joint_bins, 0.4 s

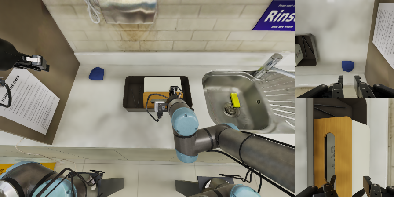R joints 104 -88 147 -194 -100 100, 434 -101 314, 71 1 -71, 71 1 71, 54. L joints 71 -127 113 -103 -82 -16, 373 358 589, 47 -1 -88, 1 100 0, 24. Camera 77 -1 932, 48 3 -88, 3 -100 -1

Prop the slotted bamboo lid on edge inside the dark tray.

136 62 118 205 123 134 156 128 128 128 128 128 128 71
